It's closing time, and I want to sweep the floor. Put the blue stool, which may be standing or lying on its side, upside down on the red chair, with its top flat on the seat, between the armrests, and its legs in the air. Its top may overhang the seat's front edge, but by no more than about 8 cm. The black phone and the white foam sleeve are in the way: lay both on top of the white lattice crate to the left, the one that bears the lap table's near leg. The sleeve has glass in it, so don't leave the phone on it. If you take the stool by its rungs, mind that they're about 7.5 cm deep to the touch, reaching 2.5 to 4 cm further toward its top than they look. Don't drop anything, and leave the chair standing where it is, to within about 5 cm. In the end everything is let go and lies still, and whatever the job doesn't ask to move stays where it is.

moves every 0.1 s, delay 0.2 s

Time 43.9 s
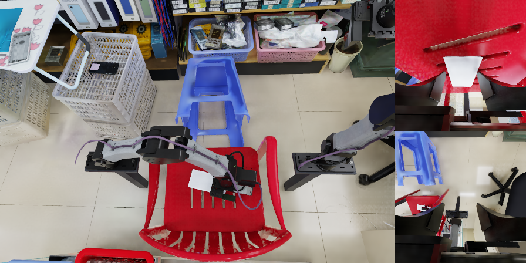C565 R615636381500587548600501498087 L506748304501600501474501403085

L502498500
L502499500
L503499500
L503499500
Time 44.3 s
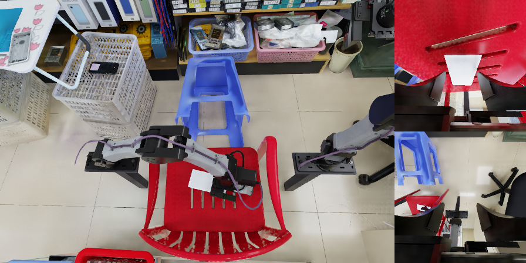C565 R615636381500587548600501498087 L506746304502600501474501403085

L503499500
L503499499
L503499500
L503499500
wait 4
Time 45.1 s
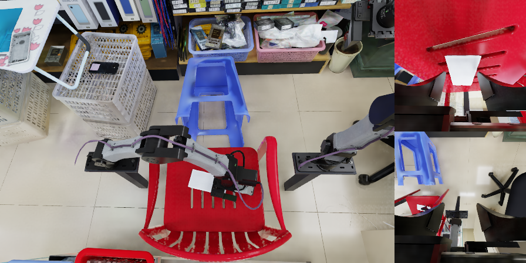C565 R615636381500587548600501498087 L507746304502600501474501403085

L497502499500500501500
L495503499499501502500
L495503499
L495503499
L495503499
L495503499
L496503499
L496503499
L496503499
L496503499
L496503499
L496503499
L497503500
L497503500
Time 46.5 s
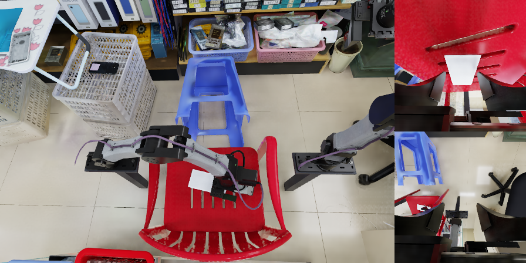C565 R615636381500587548600501498087 L507746304502600500474501404085

L497503500
L497503500
L497503501
L498502501
L499502500
hold
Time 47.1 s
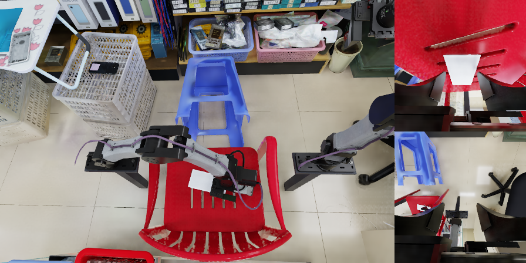C565 R615636381500587548600501498087 L506746304501600500474500404085

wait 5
L499504500
L499507500501500501500
L499507500
L499510500
L500512500501500502500
L500511500
L502511500
L504510500
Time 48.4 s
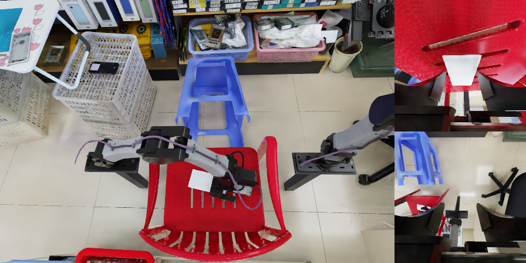C565 R615636381500587548600501498087 L505748304500600500474500404085

L506508500
L506509499500500500500
L507511499
L506511500
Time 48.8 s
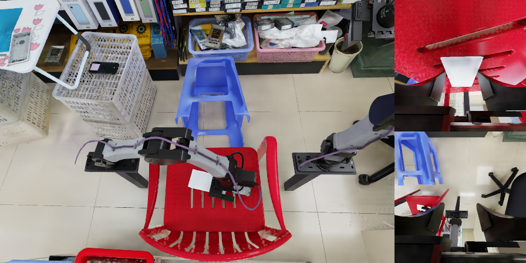C565 R615636381500587548600501498087 L505750304498600500474500404085

L500500500500500500500
hold
hold
hold
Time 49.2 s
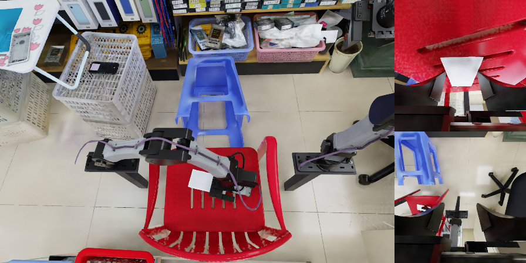C565 R615636381500587548600501498087 L505750304497600500474500404085

L500501500500500500460
L500501500500500500460
L500500500500500500460
L500500500500500500460
L500500500500500500460
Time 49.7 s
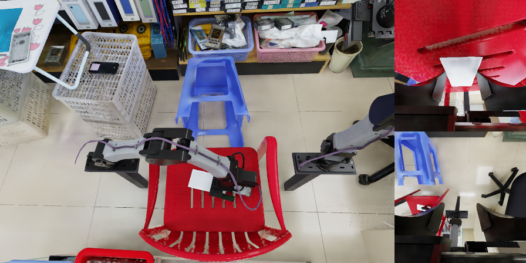C565 R615636381500587548600501498087 L505750304497600500474500404081

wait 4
L500487500
L500474500
L493460499502508502490
L486446498503516504490
L479441499505529506490
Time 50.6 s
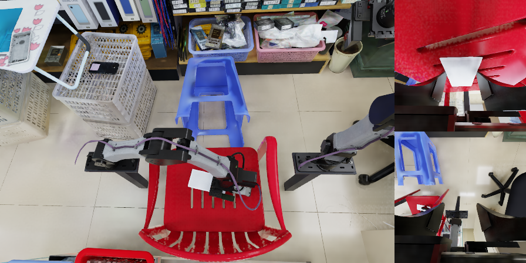C565 R615636381500587548600501498087 L504749304495600501473499404081

L472444501508539508490
L466452509509545511490
L464458518511548514490
L469458528510548515490
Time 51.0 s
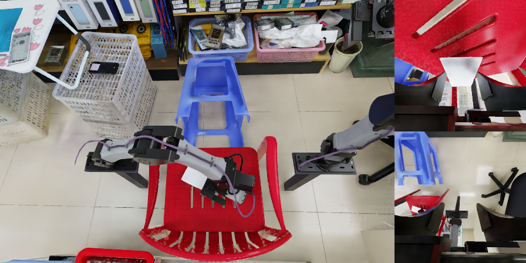C565 R615636381500587548600501498087 L497736302490599504449498414081

L474455534509549515490
L478451541507550517490
L480448546506550518490
L482447558503547520490
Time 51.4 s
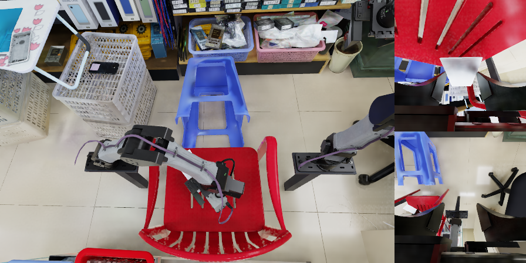C565 R615636381500587548600501498087 L486729308479596516417491445081

L482447569501543521490
L482449586499531519490
L480452594497522517490
L476457595496511512490
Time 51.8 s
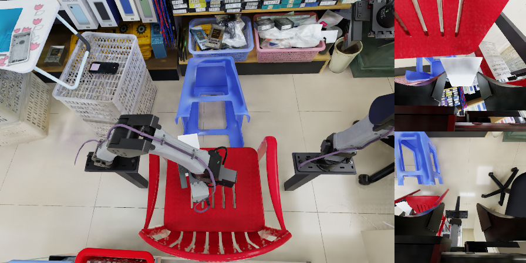C565 R615636381500587548600501498087 L481717323472593525404476483081

L472461592495503508490
L466464587496495503490
L464465584497490500490
L461465581499485496490
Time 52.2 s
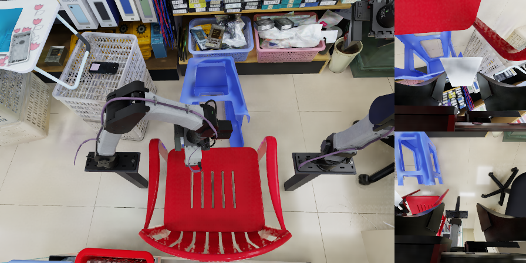C565 R615636381500587548600501498087 L475710352464592518407466487081

L458466579500481493490
L450467573501478492490
L446468568502475490490
L440470560503474489490
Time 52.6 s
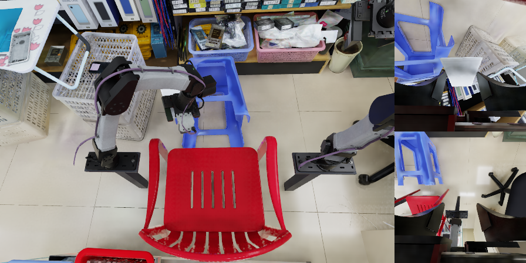C565 R615636381500587548600501498087 L462705379465594506411469467081

L437470555504473489490
L433471548506472489490
L431472545507471488490
L427474537508471489490
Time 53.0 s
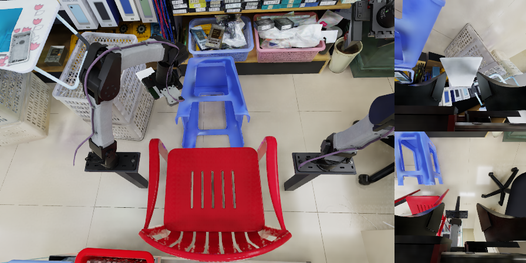C565 R615636381500587548600501498087 L441701400473596497424477439081

L424474535510471489490
L422475527511472489490
L421476524513472490490
L420480515513474491490
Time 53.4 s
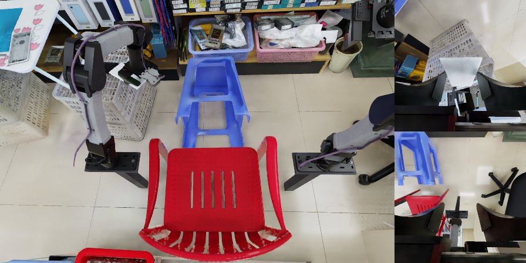C565 R615636381500587548600501498087 L418700410482598491445483418081

L420484510514475492490
L434499502512482493490
L447514494510487494490
L473524496507495496490
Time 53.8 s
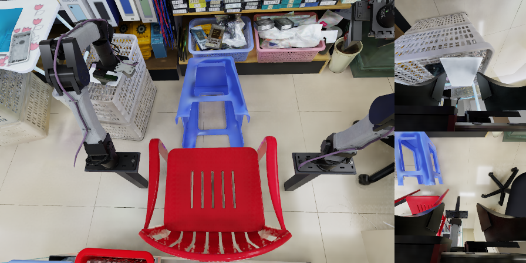C565 R615636381500587548600501498087 L390699413494599491474490404081

L489525506508499498490
L497518516509501500490
L498516517508501501490
L498510514506501501490
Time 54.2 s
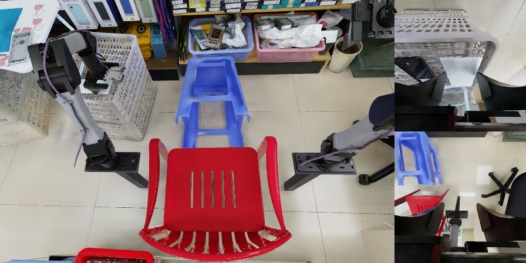C565 R615636381500587548600501498087 L376708407501600493486493401081

L498507511504501501490
L499504508503501501490
L499503507
L499503505
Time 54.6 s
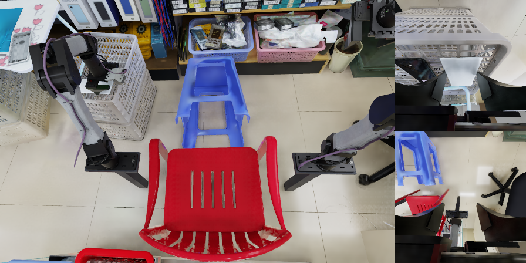C565 R615636381500587548600501498087 L376711410500600498486498401081

L499502505
L500502504
L500502503
hold
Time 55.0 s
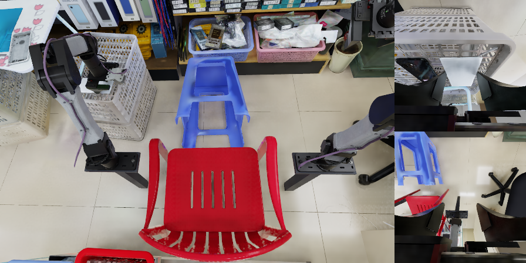C565 R615636381500587548600501498087 L376711411500600499485499401081

hold
hold
hold
L500499500500500500514
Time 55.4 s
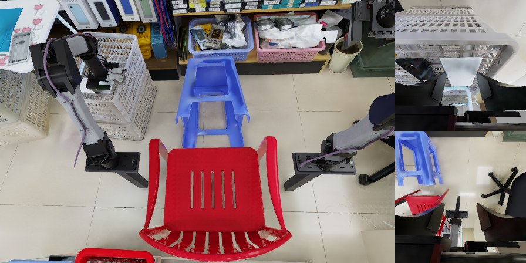C565 R615636381500587548600501498087 L376712411500600499485499401081

L500499500500500500506
L500499500500500500506
hold
hold
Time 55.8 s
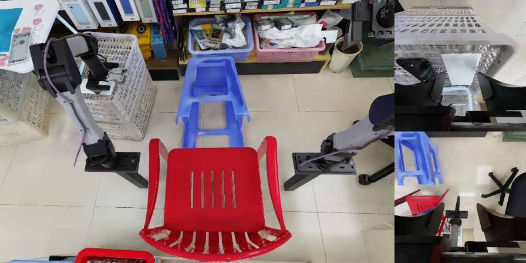C565 R615636381500587548600501498087 L376712411500600499485499401085

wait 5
R496509508499496500500 L500486500
R492519516497493499500 L500472500
R480534526495486498500 L500449500501498500500
R470544534494479497500 L500429499502496500500
R454549536496471493500 L502420489507483500500
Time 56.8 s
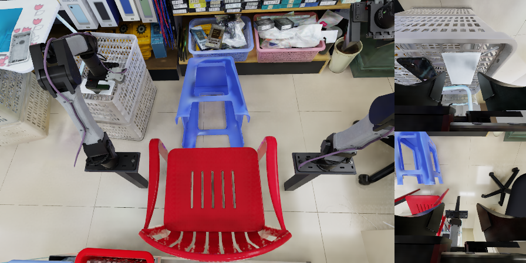C565 R614638383499588547600501500087 L376710412500600499485499401086

R442547535499467491500 L503417478512469500500
R430539529504463488500 L506428468515458498500
R426532525507463487500 L507438467517452496500
R424526519511464486500 L508451466518450493500
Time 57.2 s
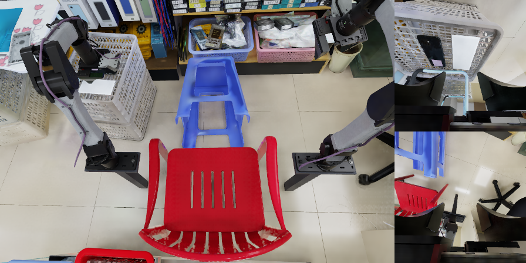C565 R600652390490592538597500526087 L375692412498600505494505400086

R423522516514466486500 L509460466518449491500
R423520513517468486500 L510463469520449489500
R422518513520469487500 L510462474523449488500
R421518511522471489500 L510461476526450486500
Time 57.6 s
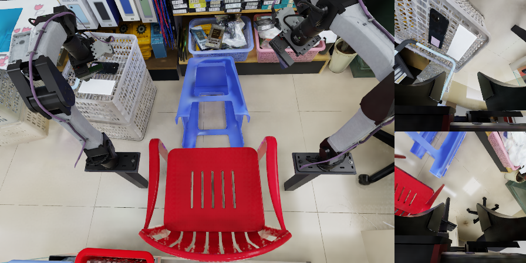C565 R570662393483591538573486567087 L378674402495597523541523412086

R420518510524473491500 L509459480528450485500
R418519509526475493500 L509458483530452483500
R417519509527476495500 L508457485531452482500
R417522507528478497500 L507457485532453480500
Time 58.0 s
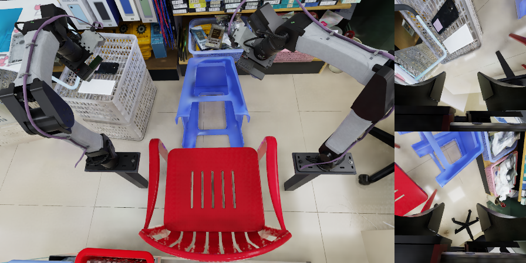C565 R543668393476585547544467583087 L381664393492592539577531444086

R417524506529480498500 L507456486533455479500
R420529505531482500500 L505459487533458478500
R423532505532483501500 L505461489532461479500
R435535506531486503500 L504468494528468481500
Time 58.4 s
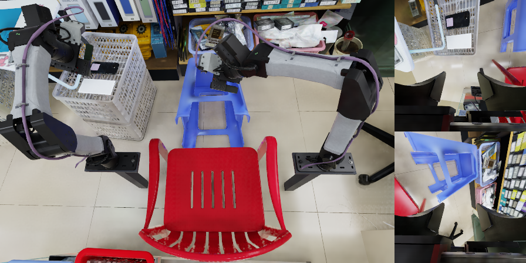C565 R516678390466575556518447583087 L385653386487581557596524487086

R443533507531489504500 L503473498525474484500
R457532509530492505500 L498480502518482490500
R466531510529494506500 L496484505514488494500
R480532511528496506500 L494486507512491497500
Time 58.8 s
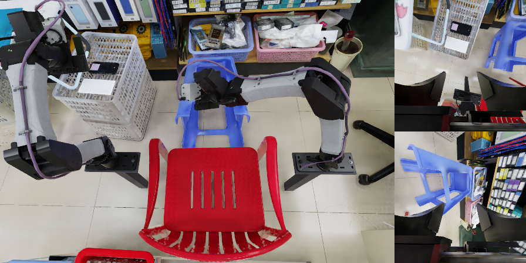C565 R498694389456562565502428570087 L388646381483572567598507517086

R490532512527497506500 L494486507511493499500
R503532513526499505500 L494486507510494500500
R511530514525501505500 L494485507510495500500
R523530515524502505500 L494486506509496501500
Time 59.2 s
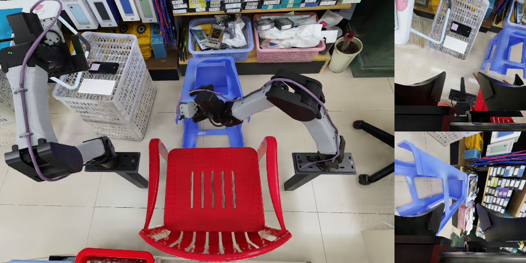C565 R493711390451548573496415553087 L388646381483571568597502522086

R532530517523504505500 L495490505507497501500
R529535518519504505500 L497494504504499501500
R523538522515505506500 L498498502
R512530520511504507500
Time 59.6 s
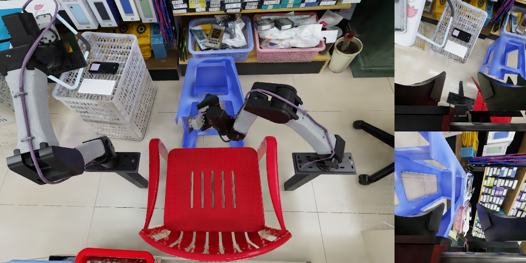C565 R500728392450536579492408537087 L387643382480566573597500526086

R501520518509503508500
R495501513507502509500
R495492509506501508500
R499491505505501505500
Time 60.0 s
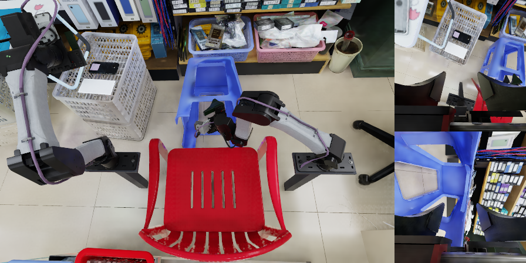C565 R505742396453531582492405531087 L387642383480565573596500526086

R500493504504501504500
R500496504503501503500
R501497504503501503500
R501498503502501502500
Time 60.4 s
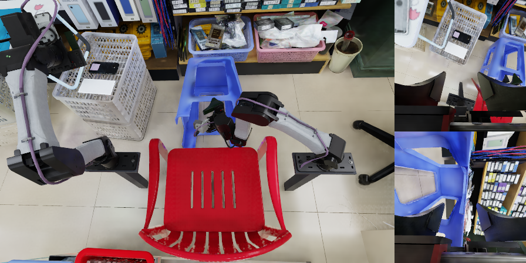C565 R504741397451527583496404529087 L386642383480565573596500526086

R502500502
hold
hold
hold
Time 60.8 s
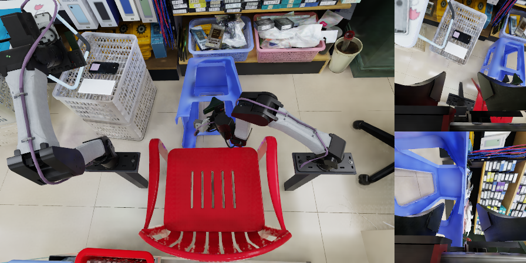C565 R504740398451525584498404527087 L386642383480565573596500526086

hold
R498498508505499499500
R495495516510498499500
R495497522511498499500
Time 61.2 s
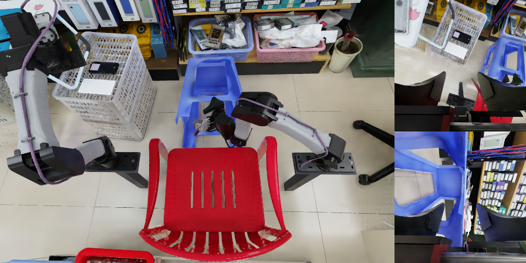C565 R504740398451524584498404526087 L386642383480565573596500526086

R495499523510498498500
R493500522509497499500
R490501520509496499500
R492505520507497500500
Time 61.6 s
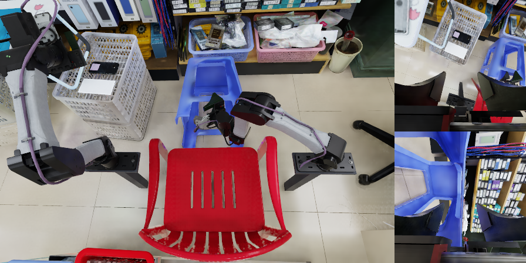C565 R505741406454516587497401517087 L386642383480565573596500526086

R495508520505498501500
R495505512503497501500
R494501504501496501500
R491498498500495501500
